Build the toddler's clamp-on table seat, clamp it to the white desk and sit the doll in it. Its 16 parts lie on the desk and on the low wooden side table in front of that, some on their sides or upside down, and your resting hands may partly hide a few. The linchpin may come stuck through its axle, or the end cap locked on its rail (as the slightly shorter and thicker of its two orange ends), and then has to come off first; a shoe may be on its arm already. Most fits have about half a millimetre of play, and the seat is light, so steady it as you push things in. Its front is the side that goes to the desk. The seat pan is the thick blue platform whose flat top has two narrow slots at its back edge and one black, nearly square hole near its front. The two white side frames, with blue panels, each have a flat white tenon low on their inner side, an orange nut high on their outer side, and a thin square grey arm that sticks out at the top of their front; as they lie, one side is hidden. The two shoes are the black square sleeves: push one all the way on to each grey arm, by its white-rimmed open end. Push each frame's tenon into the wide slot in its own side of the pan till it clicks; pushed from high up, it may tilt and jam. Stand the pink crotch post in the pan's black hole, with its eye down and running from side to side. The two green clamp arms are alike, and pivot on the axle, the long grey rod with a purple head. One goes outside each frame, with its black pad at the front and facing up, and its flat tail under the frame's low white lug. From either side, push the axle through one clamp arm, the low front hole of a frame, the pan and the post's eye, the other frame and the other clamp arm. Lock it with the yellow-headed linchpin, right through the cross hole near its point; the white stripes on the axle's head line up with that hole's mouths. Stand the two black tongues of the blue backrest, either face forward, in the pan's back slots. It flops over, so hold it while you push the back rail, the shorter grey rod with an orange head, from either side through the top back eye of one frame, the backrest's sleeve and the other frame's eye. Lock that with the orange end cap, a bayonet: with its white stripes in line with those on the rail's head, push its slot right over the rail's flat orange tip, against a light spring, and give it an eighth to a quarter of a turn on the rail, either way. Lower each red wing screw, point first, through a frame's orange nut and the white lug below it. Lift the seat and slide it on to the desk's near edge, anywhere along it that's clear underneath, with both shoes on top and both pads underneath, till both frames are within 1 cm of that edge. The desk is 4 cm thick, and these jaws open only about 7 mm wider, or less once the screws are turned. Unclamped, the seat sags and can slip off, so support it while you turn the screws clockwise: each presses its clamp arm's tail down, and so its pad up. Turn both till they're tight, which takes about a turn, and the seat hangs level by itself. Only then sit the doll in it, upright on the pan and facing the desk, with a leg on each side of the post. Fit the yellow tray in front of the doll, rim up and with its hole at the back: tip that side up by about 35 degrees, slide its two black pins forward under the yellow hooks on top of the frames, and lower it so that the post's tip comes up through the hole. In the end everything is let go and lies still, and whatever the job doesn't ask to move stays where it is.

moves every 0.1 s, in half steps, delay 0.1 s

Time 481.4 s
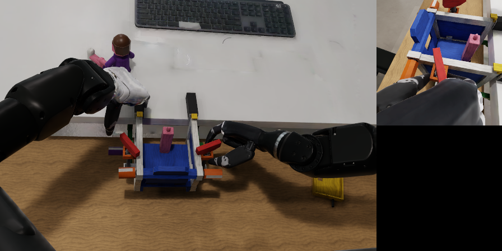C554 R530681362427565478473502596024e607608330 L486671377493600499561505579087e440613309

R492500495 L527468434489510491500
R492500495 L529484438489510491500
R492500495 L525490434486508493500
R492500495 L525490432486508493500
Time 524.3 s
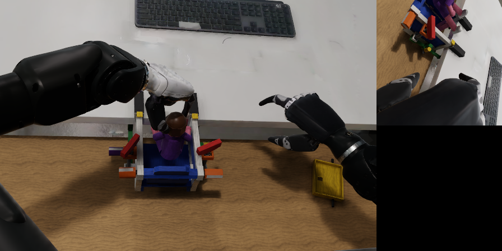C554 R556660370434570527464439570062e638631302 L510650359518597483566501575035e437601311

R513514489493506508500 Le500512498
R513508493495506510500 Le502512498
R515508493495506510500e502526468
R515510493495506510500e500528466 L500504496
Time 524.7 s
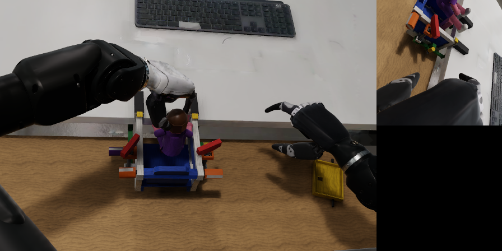C554 R559662368432568528470440574062e639634297 L510649360519597485566499576035e437602311

R515514491495506510500
R511516489493504510500
R509510493495504508500
R506504496
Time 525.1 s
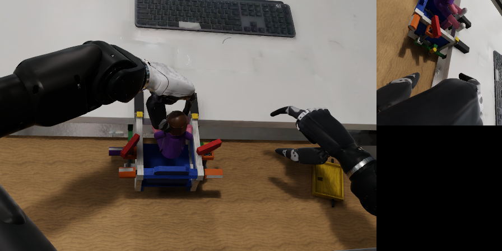C554 R561663367428564527476441577062e640637293 L510650360519597484566500575035e437602311

Re497512488
Re495512490
R498504498
R496506496
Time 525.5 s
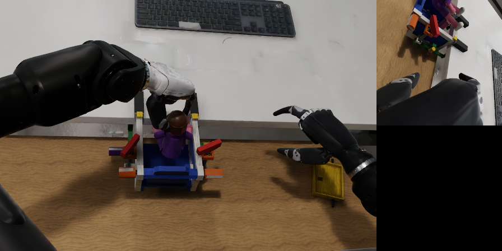C554 R562663367428563528478440577062e640638291 L510650360519597484566500575035e437602311

R498504498
hold
hold
hold
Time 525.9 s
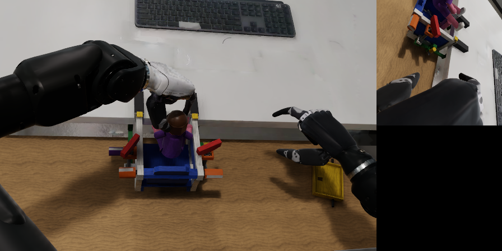C554 R562663366428563528478440577062e639639291 L510650360519597484566500575035e437602311

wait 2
L498522500
L498544502502500500490
L500560498
L502562494
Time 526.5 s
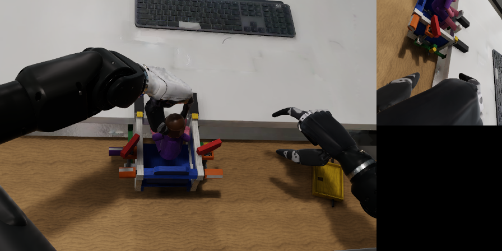C554 R562663366428563528478440577062e639639291 L510655360518597485565499576035e438605311

L502542494
L504536496
L504532500
L504534498
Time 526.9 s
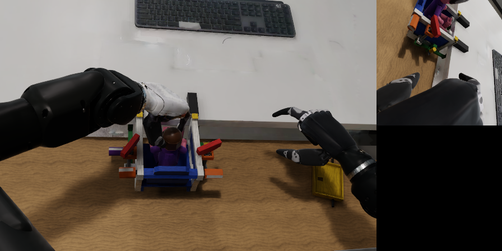C554 R562663366428563528478440577062e639639291 L510663360518597485565500576035e439610310

L502530496e507528492
L502516498e505522492
L504512498
L502516496
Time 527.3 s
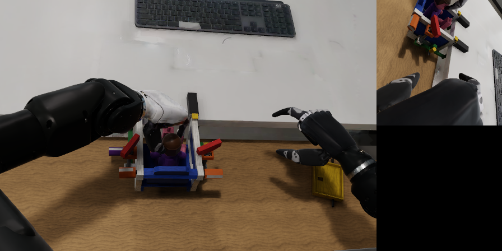C554 R562663366428563528478440577062e639639291 L510668360518597485565500576035e440614309

L502516498
L502510498
L502512498
L502512500
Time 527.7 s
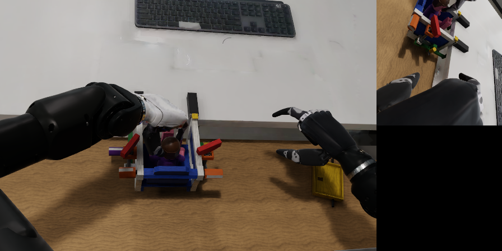C554 R562663366428563528478440577062e639639291 L510671359518597484565500576035e440615309

L502510500
L502506500
L502504498
L502504498
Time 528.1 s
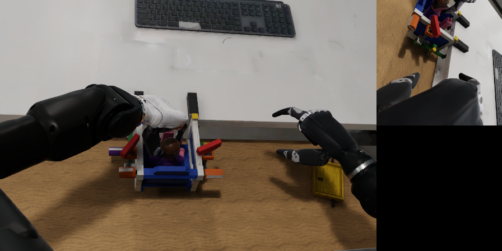C554 R562663366428563528478440577062e639639291 L510672360518597484565500576035e441616308

hold
hold
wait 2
L502502500500500500514
L502500500500500500510
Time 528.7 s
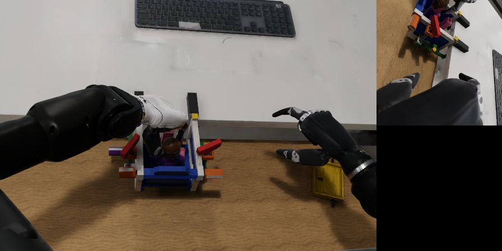C554 R562663366428563528478440577062e639639291 L510672360519597485566499576035e441616308

L500502498500500500506
hold
hold
hold
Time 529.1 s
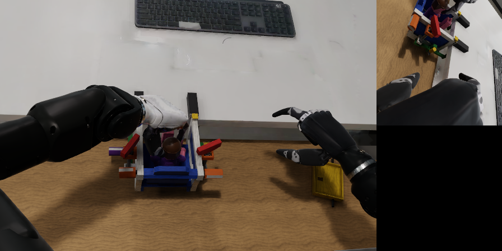C554 R562663366428563528478440577062e639639291 L510672360519597485566499575035e441616308

L498498500500500502515
L496498502500500502515
L494484506500498500508
L492470505
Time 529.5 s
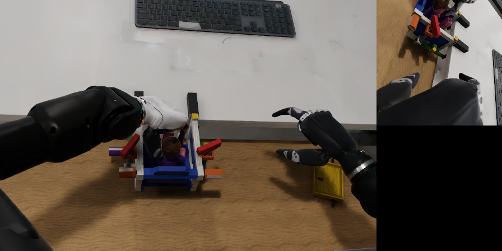C554 R562663366428563528478440577062e639639291 L510672360518597485566499575045e440616308

L487450509
L485432517
L489448517
L493474512
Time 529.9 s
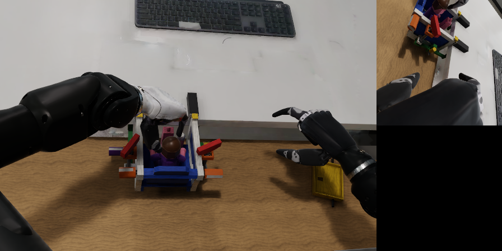C554 R562663366428563528478440577061e639639291 L509664361519597484566499575045e439612309

L496490504
L496496500
L496496500
L498496502
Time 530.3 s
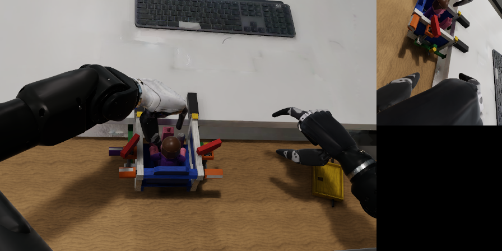C554 R562663366428563528478440577061e639639291 L508662361519597485566499576045e438610309

hold
hold
hold
R516516495505494486532
R533530492510488475532
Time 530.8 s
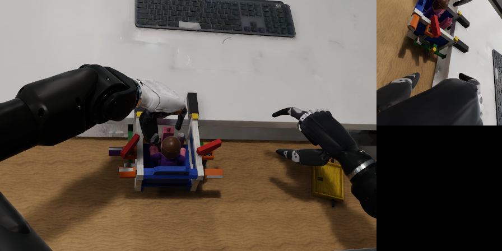C554 R562663366428564528476440576067e640638291 L508662361518597485565499576045e438610309

R547538491508488469515
R550536496510488467500
R546532495512486467500e521484491
R546532495510488469500e519488491
